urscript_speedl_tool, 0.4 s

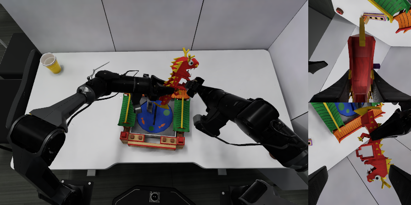R 133 530 274, -28 72 63, -80 -54 26, 99. L 39 609 338, 95 31 8, -22 47 86, 29. Camera 852, -2 91 42, 100 2 0

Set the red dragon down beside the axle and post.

speedl(in_tool([0.004, 0.022, 0.081, -0.04, -0.01, -0.17]), a=5) # right
rq_move(0) # right
speedl(in_tool([0.000, 0.001, 0.000, -0.01, 0.00, 0.00]), a=5) # left
rq_move(255) # left
